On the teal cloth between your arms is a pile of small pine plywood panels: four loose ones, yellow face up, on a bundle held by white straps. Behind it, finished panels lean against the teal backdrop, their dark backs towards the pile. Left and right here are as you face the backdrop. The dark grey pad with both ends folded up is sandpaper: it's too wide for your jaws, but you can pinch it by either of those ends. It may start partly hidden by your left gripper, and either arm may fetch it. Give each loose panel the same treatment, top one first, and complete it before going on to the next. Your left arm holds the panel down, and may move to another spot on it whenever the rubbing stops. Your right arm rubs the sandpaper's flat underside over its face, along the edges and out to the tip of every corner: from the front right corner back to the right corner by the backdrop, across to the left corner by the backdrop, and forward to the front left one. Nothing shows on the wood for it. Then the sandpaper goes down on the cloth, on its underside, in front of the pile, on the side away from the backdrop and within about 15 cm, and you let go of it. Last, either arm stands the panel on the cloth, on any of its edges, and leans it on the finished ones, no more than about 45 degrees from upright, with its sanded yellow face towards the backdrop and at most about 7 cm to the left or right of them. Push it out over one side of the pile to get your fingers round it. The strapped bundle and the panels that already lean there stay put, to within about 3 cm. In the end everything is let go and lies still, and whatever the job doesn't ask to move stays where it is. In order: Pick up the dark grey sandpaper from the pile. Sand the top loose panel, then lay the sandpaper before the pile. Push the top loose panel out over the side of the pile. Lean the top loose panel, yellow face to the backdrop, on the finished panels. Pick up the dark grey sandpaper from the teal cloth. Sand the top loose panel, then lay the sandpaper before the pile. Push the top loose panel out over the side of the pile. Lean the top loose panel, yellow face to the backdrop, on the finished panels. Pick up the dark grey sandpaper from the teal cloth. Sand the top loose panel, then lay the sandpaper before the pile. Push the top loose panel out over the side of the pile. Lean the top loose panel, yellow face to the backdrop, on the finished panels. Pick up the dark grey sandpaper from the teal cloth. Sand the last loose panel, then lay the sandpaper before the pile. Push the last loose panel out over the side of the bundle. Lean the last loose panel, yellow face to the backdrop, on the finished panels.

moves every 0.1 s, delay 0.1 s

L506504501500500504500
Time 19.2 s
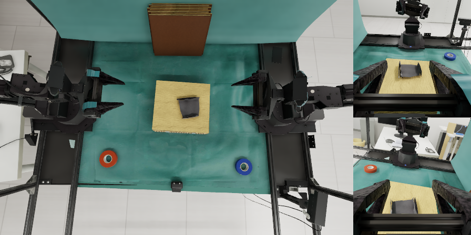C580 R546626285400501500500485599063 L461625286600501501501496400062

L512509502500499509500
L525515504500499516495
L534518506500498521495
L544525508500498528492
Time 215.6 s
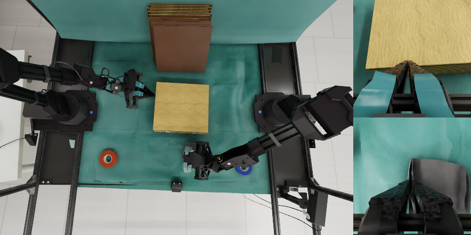C580 R519696232455589499506505600011 L478678298586551498495504400000

R499497498500499501519 L489501484496486500500
R499497498 L495506490496490500500
R499497498 L499510495497492500500
R501491497499499502500 L502511496498495500500
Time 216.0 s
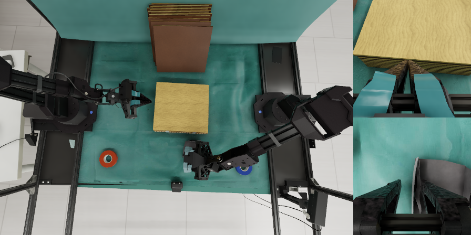C580 R519696232455589499506504600029 L476679294586551508508501400000

R503485497498498503500 L503510496
R507473497496496505500 L502505498
R510465497494495506500 L501502499
R519465500490488507500
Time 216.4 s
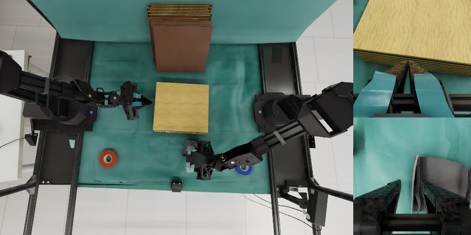C580 R521690232452587495502507600029 L476682293585552509510500401000

R527468504488483508500 L501499498
R528475510488483511500 L501499498
R526482515489486513500 L501499498
R526485514493487517500 L501499498
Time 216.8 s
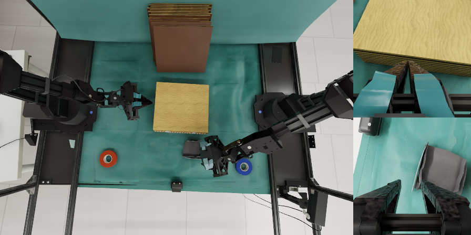C580 R532681233446580472476517595029 L476682293585552509510500401000

R526486514496489520500
R523489511499490519505
R515492510502494515505
R516493513505497517500
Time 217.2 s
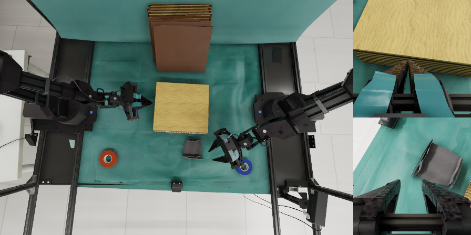C580 R540677237435566462457510590034 L477682292585552509510500401000

R521494516509497520500
R524494518513497522500
R522497523519498521500
R521499526523499520500
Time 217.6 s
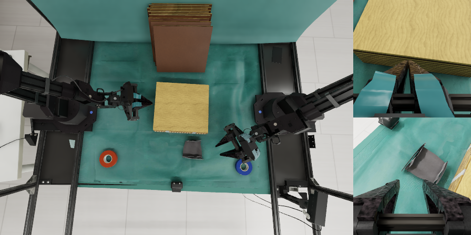C580 R547674243421552467452480585034 L477682292585552509510500401000

R519504532530501516500
R516507537535502514500
R512513545542505509500
R509518551548509505500
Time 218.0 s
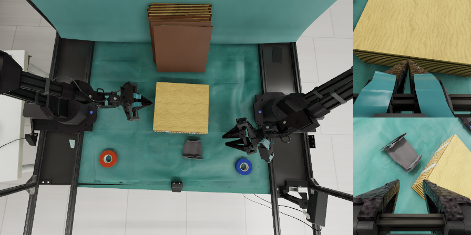C580 R553675255411545488459437565034 L477682292585552509510500400000

R507521552551512498500
R506520551553514494500
R504516542545514492500
R503512533537513492500
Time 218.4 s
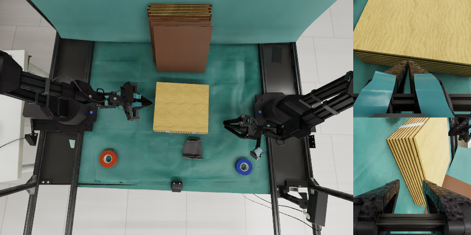C580 R555681273415543529461410519034 L477682292585552509510500400000

R502508521525510493500
R501506514517507495500
R500504507508504498500
R500502504503503499500
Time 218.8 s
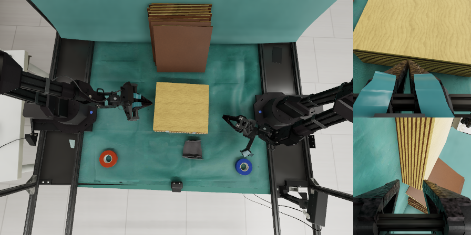C580 R556683278420540545456410500034 L477682292585552509510500400000

R500501503
R500501503
R500501502
R500501502
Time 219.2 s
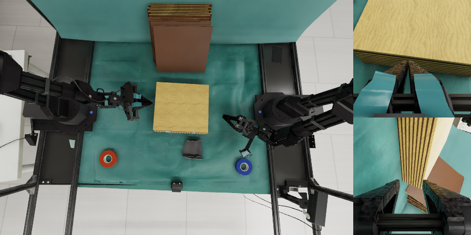C580 R556683278421540546455411500034 L477682292585552509510500400000

hold
hold
hold
hold
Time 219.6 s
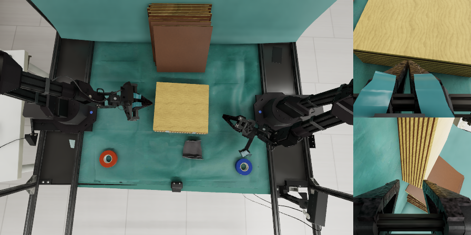C580 R556684279421540547455411500034 L477682292585551509510500400000

hold
L501500500
L503500500
L509500500
L513501499
L515501499
L516501499
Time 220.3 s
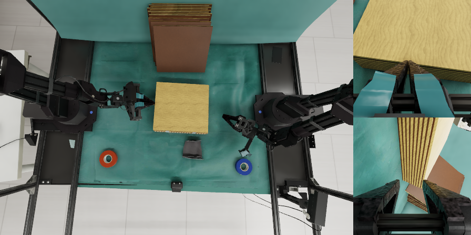C580 R556684279421540547455411500034 L481681292586551509510500401000

L515503499
L515503499
L515503498
L515503498
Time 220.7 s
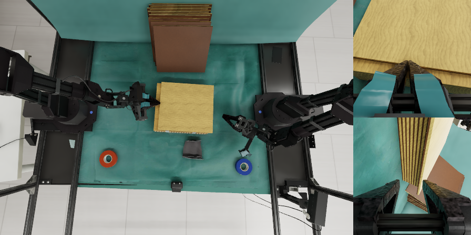C580 R556684279421540547455411500034 L487681292586550509510500401000

L515502498
L515502498
L509503499
L503503499
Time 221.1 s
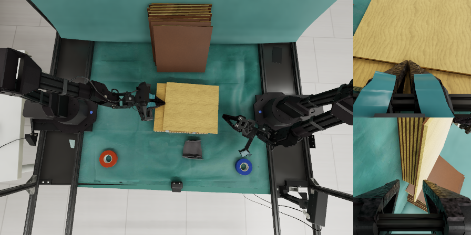C580 R556684279421540547455411500034 L492681292586550509510500401000

L500503499
L499502499
L499503499
L499503499
L499502499
hold
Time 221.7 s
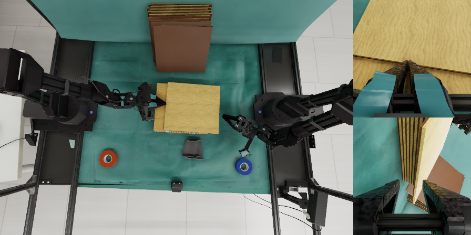C580 R556684279421540547455411500034 L492682292585551509510500401000

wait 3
L496495500500500498500
L491491501500499497500
L482485497500497496514
L475481494499495494507
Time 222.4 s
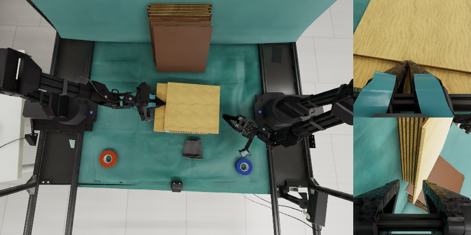C580 R556684279421540547455411500034 L490680292586550510511501401003

L469483483500491494513
L465486475501487495509
R492499500 L463490471500485499519
R484500500 L462493471499484502513
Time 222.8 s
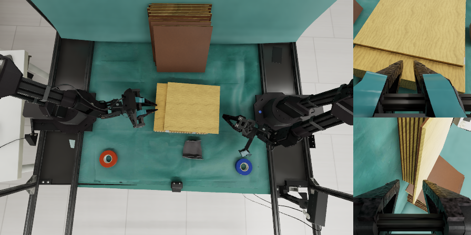C580 R555684279421540547455411500034 L480673283588544520521502402021

R476500500500501500500 L467496480498485505514
R471500499 L473498485497486506508
R474499497 L483497493497489505507
R479499497500500500500 L489497495497492503500
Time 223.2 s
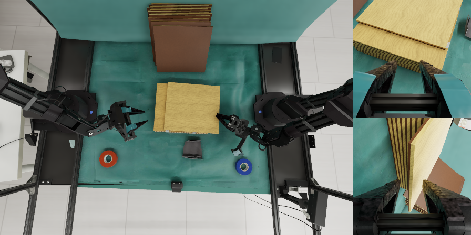C580 R547684280423540549455411501034 L471672275581549532535503406035

R487499497500500501486 L495498498498495502500
R493499497500500501486 L498498500
R497499497500499500492 L500498501
R498498497 L501498501
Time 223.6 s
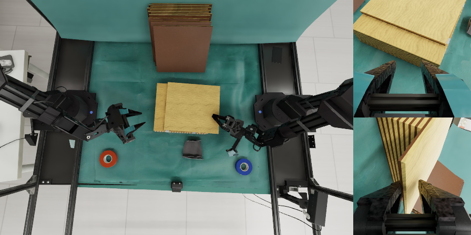C580 R544684279423540549455411501021 L469672275578552535539502408037

R498498498 L502497501
R498498498 L501498501
R498498498500500501480 L501498501
R499498499500500501480
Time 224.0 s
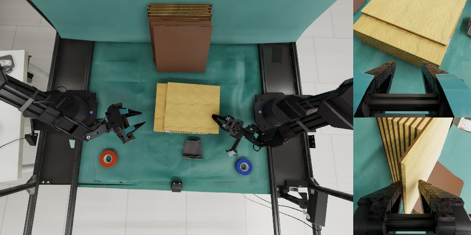C580 R544684279422540549455411501017 L469672275579551535539502408037

R500499499500500500484
R500500499500500500484
R500500499500500500484
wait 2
R500497500500500503490
R500494500500500506490
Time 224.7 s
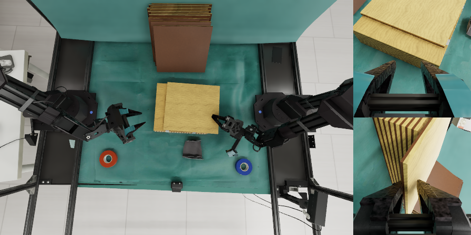C580 R543683279422539549456410502016 L469671275579551534539502408037

R501490500501499512490
R502487500503499516486
R502483500504498520488
R502481500504498522491
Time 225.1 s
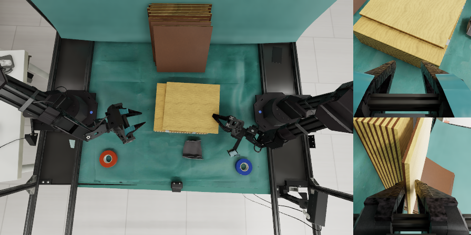C580 R543678279416522550476403502008 L469671275579551534539502408037

R503482499504498520494
R503483499504499517494
R503487499503499513494
R502491500502499509494
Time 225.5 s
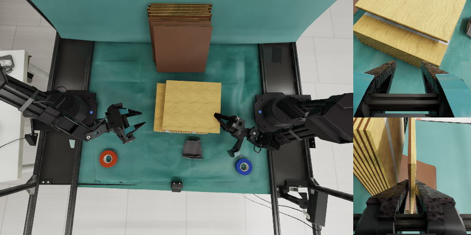C580 R543673279414503550496400499007 L469671275579551534539502408037

R502495499502499505494
R502497499501499503494
R501498499
R501498499
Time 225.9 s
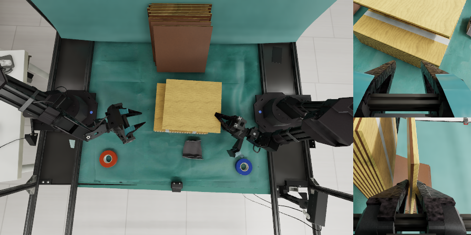C580 R543672279413500550499400498007 L469671275579551534539502408037

R501498499
R502499499
hold
hold
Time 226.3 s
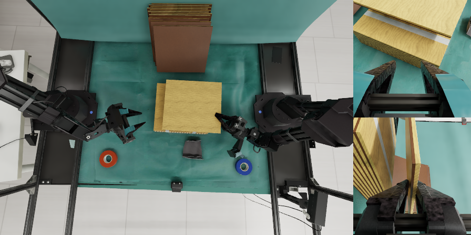C580 R543671278413498549501400498007 L469671275579551534539502408037

hold
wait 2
R498499503498500500494
R497497505497500500494
R494495511493501500494
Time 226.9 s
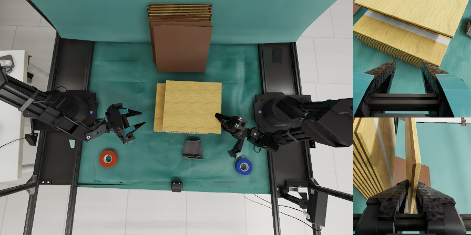C580 R543671278412499548501400499007 L469671275579551534539502408037

R492492516490501500494
R489490520487502501494
R488488522485502501495
R487488525483501501494
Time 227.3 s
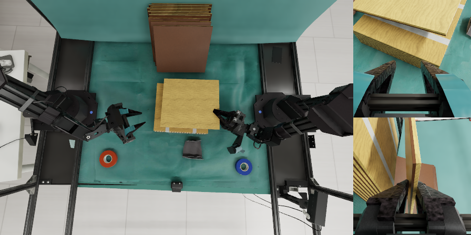C580 R540669284413506549500401512007 L469671275579551535539502408037

R487488528481501501494
R490489530480501502494
R493490530479501502494
R497494529479500502494
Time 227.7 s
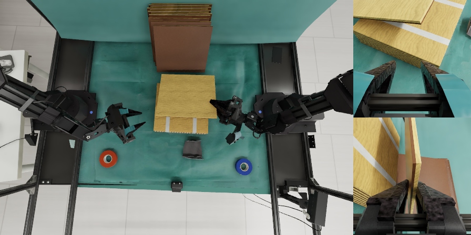C580 R537666294413516547502407536007 L469671275579551535539502408037

R499495529479500502494
R502497529480500502494
R503498529481500502494
R504497528481500502494
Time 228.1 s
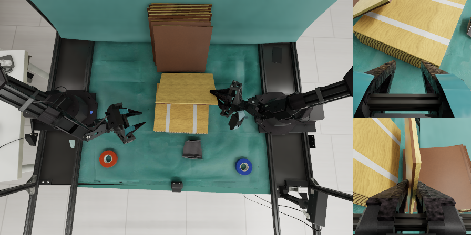C580 R538666303413527542504420560007 L469671275579551535539502408037

R503495528481500501494
R502492528482500501495
R501490529483500501494
R499485529483500502494
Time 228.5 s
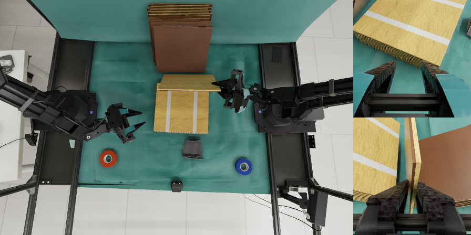C580 R540666312413535533506440580007 L469671275579551535539502408037

R498483530484500502494
R498484528487499501495
R498487522493499500495
R498486524493499501495
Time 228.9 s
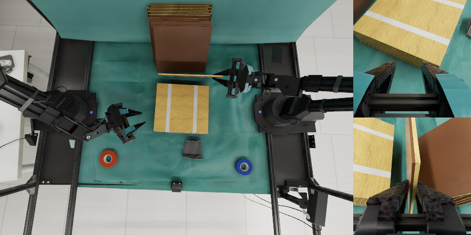C580 R540663319412540525507460591007 L469671275579551535539502408037

R498487528489499501495
R499487534486500502495
R499489535485500502495
R499491534485500502495
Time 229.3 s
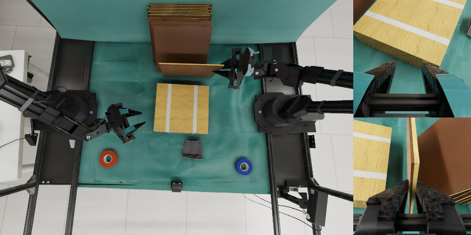C580 R541662326411543515507481598007 L469671275579551535539502408037

R500492535485500502495
R500492535484501503495
R500494535484501503495
R500495535484501503495
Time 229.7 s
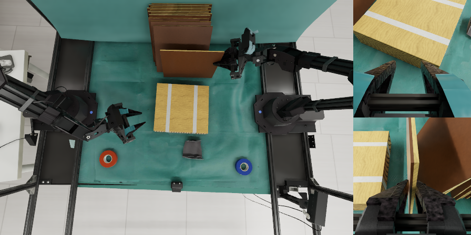C580 R541662334410544503506506600007 L469671275579551535539502408037

R500497534485502503495
R500498532486502503495
R500499533487502503494
R501500532488502503495
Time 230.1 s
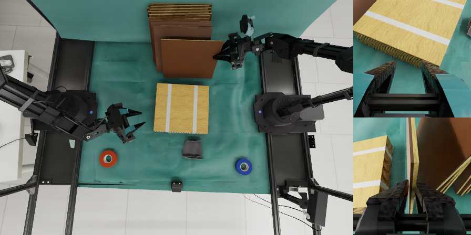C580 R541664342410543493507529595007 L469671275579551535539502408037

R501500531489502503495
R501499529490502503495
R501501526493502503495
R501502523496502503495
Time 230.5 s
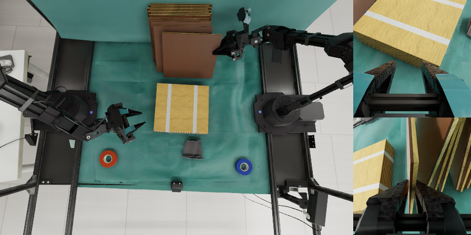C580 R542666348409540486506546589007 L469671275579551535539502408037

R500503517
R500504514503502501495
R500502512504502501495
R500501511505502500494
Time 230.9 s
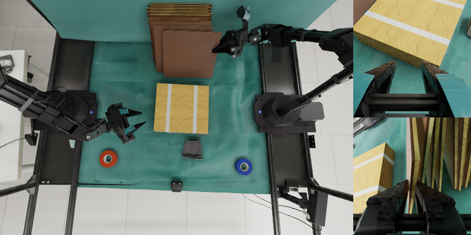C580 R542668350408537485506550586007 L469671275579551535539502408037

R500500510505501500494
R501500509505501500494
R500500509505501500494
R500500509505501500494
R500500508504501500494
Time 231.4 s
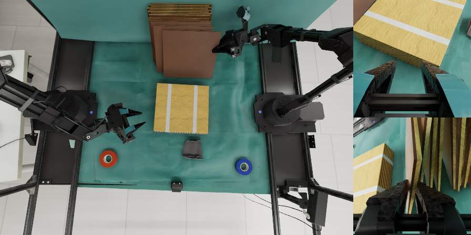C580 R542668350408537486506549587007 L469671275579551535539502408037

R501499507503501500494
R501499506
R501499505
R501499504
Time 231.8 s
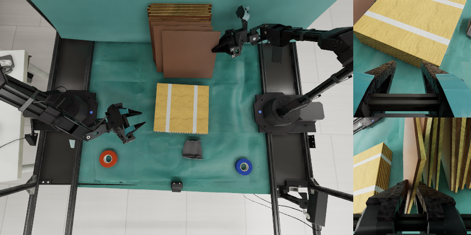C580 R541668351408537486506547588007 L469671275579551535539502408037

R501499504
R501499504
R501499503
R502500503
R502500503
R502500503
R502500503
R502500503
R502500503
R501500502
R501500502
R501500502
R501499502
R501500502500501500514
R502500503500501500513
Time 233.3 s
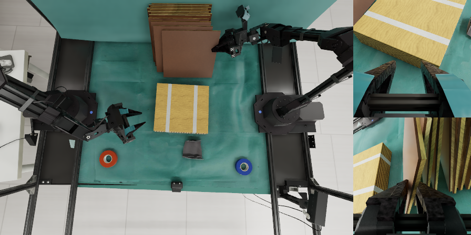C580 R541668351408538486506546589010 L469671275579551535539502408037

R501500502500501500510
R499499497
R499499496
R499499497
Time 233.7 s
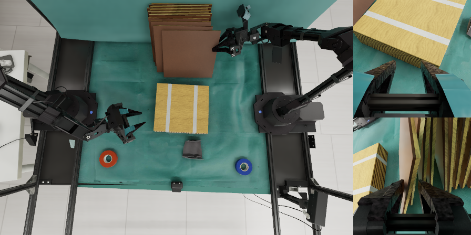C580 R542668353408538488507545589020 L469671275579551535539502408037

R499498497
R507499497
R514499497
R526500497
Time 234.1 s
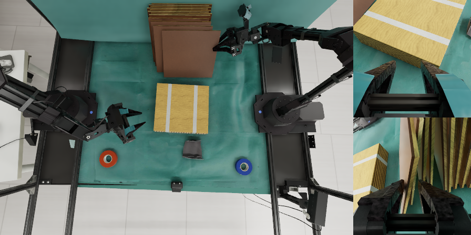C580 R544668353408537488507546589021 L469671275579551535539502408037

R535501496
R536492486502500500507
R533484474504500500506
R516474458507498501508
